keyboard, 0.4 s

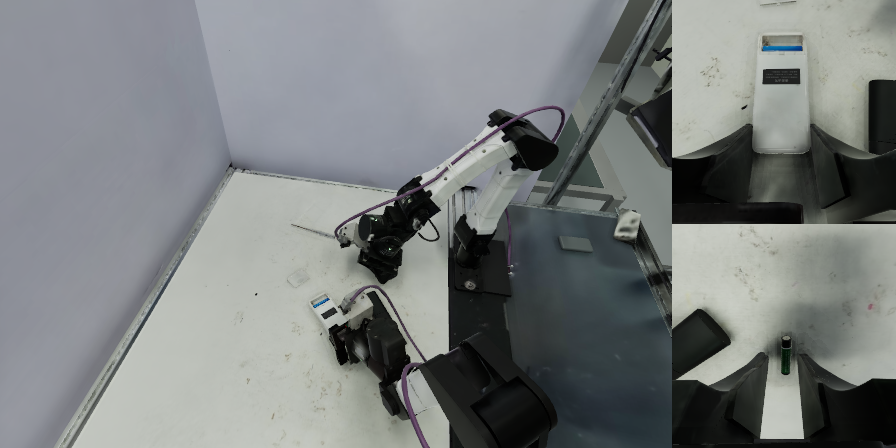R 123 803 580, -33 94 6, 18 0 98, 27. L 22 808 419, -52 38 77, 83 -1 56, 54. Camera 826, 1 73 68, 100 -1 0

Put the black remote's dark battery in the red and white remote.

R> d3 f6 w1 l2 L> x34
